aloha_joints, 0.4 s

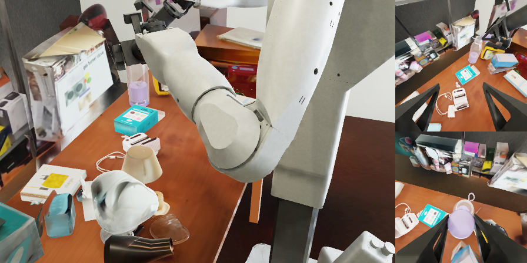R joints -26 -44 46 104 -69 -42 -30, 626 -152 254, 66 24 -72, 34 -94 0, 50. L joints 1 48 -26 -124 45 41 -4, 500 117 310, 63 -52 -57, -63 -78 1, 89. Camera -117 1103 792, 33 -78 -53, -92 -39 0
[0.014, 0.832, -0.460, -2.161, 0.784, 0.722, -0.074, 0.99, -0.451, -0.765, 0.804, 1.812, -1.198, -0.741, -0.516, 0.56]

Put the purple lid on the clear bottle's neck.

[0.014, 0.831, -0.460, -2.162, 0.784, 0.721, -0.076, 1.00, -0.470, -0.754, 0.813, 1.790, -1.186, -0.738, -0.504, 0.11]
